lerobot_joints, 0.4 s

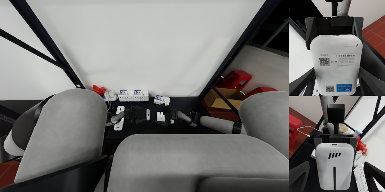R joints -12 63 -52 -115 -3 -48 -20, 319 5 191, 0 100 0, 82 0 57, 79. L joints -16 62 -54 -100 0 -61 -22, 334 48 163, -1 -100 -1, -82 1 -57, 62. Torso joints 708. Base. Camera 62 62 608, 70 0 -72, 0 -100 0
{"right_j1.pos": -12.0, "right_j2.pos": 63.1, "right_j3.pos": -52.5, "right_j4.pos": -115.3, "right_j5.pos": -3.2, "right_j6.pos": -48.3, "right_j7.pos": -19.9, "right_grip.pos": 88, "left_j1.pos": -15.5, "left_j2.pos": 62.0, "left_j3.pos": -53.5, "left_j4.pos": -100.4, "left_j5.pos": 0.0, "left_j6.pos": -61.5, "left_j7.pos": -21.8, "left_grip.pos": 69, "t1.pos": 708.1, "forward.pos": 0.0, "left.pos": 0.0, "turn_left.pos": 0.0}

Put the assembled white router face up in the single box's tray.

{"right_j1.pos": -11.7, "right_j2.pos": 61.9, "right_j3.pos": -52.4, "right_j4.pos": -115.5, "right_j5.pos": -3.8, "right_j6.pos": -46.9, "right_j7.pos": -19.9, "right_grip.pos": 89, "left_j1.pos": -15.5, "left_j2.pos": 62.0, "left_j3.pos": -53.5, "left_j4.pos": -100.4, "left_j5.pos": 0.1, "left_j6.pos": -61.5, "left_j7.pos": -21.8, "left_grip.pos": 63, "t1.pos": 708.1, "forward.pos": 0.0, "left.pos": 0.0, "turn_left.pos": 0.0}
